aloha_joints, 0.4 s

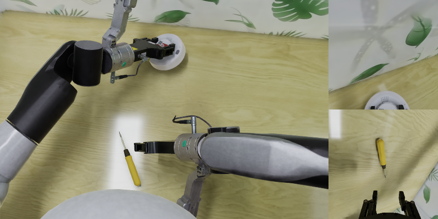R joints 97 40 -123 -118 -32 -8 24, 314 19 113, 12 59 -80, -25 80 55, 43. L joints -42 20 45 -73 -68 44 8, 579 15 85, 53 -55 -65, -41 -83 38, 47. Camera 115 -36 1105, 28 3 -96, 10 -100 0
[-0.725, 0.343, 0.790, -1.267, -1.191, 0.772, 0.146, 0.67, 1.695, 0.706, -2.150, -2.063, -0.555, -0.144, 0.414, 0.62]

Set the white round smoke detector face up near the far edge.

[-0.803, 0.311, 0.961, -1.216, -0.992, 0.738, 0.160, 0.04, 1.753, 0.445, -2.122, -2.164, -0.509, 0.026, 0.770, 0.61]
